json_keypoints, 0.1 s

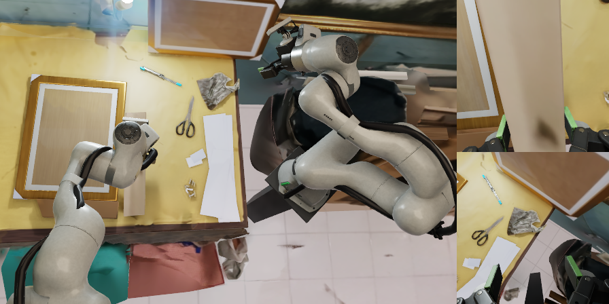R 347 -532 380, 46 0 -89, -1 -100 -1, 88. L 434 -33 133, -1 0 -100, -67 -74 0, 71. Camera 140 137 1513, 7 -30 -95, -69 -70 17
{"right": {"points": [292.5, -532.5, 486.4, 348.1, -478.3, 380.4, 346.7, -585.8, 379.2]}, "left": {"points": [435.0, -32.5, 253.3, 403.7, -66.2, 133.5, 465.0, 0.9, 133.1]}}

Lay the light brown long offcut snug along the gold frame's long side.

{"left": {"points": [431.4, -37.3, 257.3, 413.8, -56.3, 137.3, 449.4, -19.2, 137.3]}}
